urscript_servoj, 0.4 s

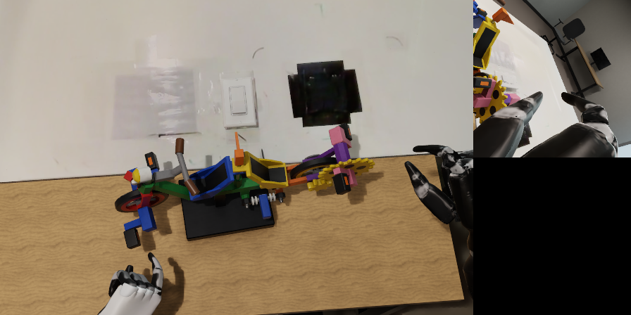R joints -11 -49 -2 -33 -13 14 -10, 408 -270 326, 72 68 -15, 49 -34 80, 20, tips 15 89 168, 14 127 188, 6 91 124, -8 97 116, -31 110 118. L joints -1 45 -36 -39 120 8 -3, 339 155 131, 91 -4 -41, 21 -81 55, 40, tips -12 92 164, -12 153 170, -3 110 116, 11 112 111, 35 114 109. Camera 139 15 1118, 35 -4 -94, -12 -99 0
servoj([-0.1885, -0.8526, -0.0267, -0.5815, -0.2246, 0.2470, -0.1684]) # right
rq_move(203) # right
set_thumb([0.015, 0.089, 0.168]) # right
set_index([0.014, 0.127, 0.188]) # right
set_middle([0.006, 0.091, 0.124]) # right
set_ring([-0.008, 0.097, 0.116]) # right
set_little([-0.031, 0.110, 0.118]) # right
servoj([-0.0242, 0.7814, -0.6238, -0.6840, 2.0941, 0.1450, -0.0529]) # left
rq_move(148) # left
set_thumb([-0.012, 0.092, 0.164]) # left
set_index([-0.012, 0.153, 0.170]) # left
set_middle([-0.003, 0.110, 0.116]) # left
set_ring([0.011, 0.112, 0.111]) # left
set_little([0.035, 0.114, 0.109]) # left

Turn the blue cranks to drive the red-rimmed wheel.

rq_move(193) # right
set_thumb([0.015, 0.090, 0.168]) # right
servoj([-0.0233, 0.8279, -0.5467, -0.5961, 2.0046, 0.1295, 0.1364]) # left
rq_move(128) # left
set_index([-0.012, 0.152, 0.170]) # left
